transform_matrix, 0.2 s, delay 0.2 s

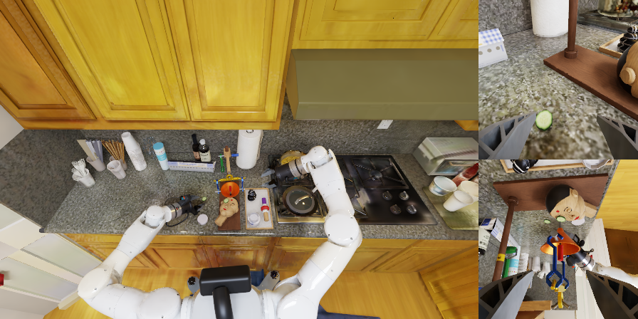R 516 -182 287, 10 80 -59, -99 14 1, 52. L 561 160 60, 56 -66 -49, -77 -64 -1, 59. Camera -87 -37 1111, 67 -4 -74, -6 -100 -1
right matrix: -0.093 -0.991 0.101 0.516 -0.587 0.137 0.798 -0.182 -0.804 0.015 -0.594 0.287; gripper: 0.052
left matrix: 0.314 -0.766 0.561 0.561 -0.381 -0.643 -0.664 0.160 0.870 -0.006 -0.493 0.060; gripper: 0.059

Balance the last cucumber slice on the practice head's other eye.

right matrix: -0.093 -0.991 0.101 0.516 -0.588 0.136 0.797 -0.182 -0.803 0.015 -0.595 0.287
left matrix: 0.367 -0.681 0.634 0.567 -0.332 -0.733 -0.594 0.189 0.869 0.007 -0.495 0.032; gripper: 0.060
